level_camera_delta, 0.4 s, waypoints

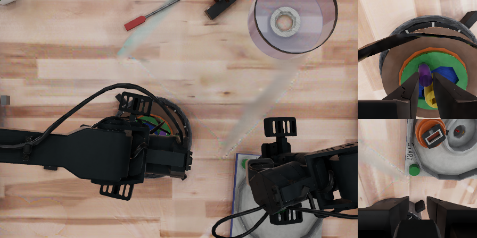R 158 726 -93, -32 94 -10, 4 -9 -100, 21. L -86 732 -46, 0 100 0, 23 0 97, 13. Camera 856, 0 100 0, 100 0 0

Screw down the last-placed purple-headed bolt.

R500500500500500499499 L500504500502591500487
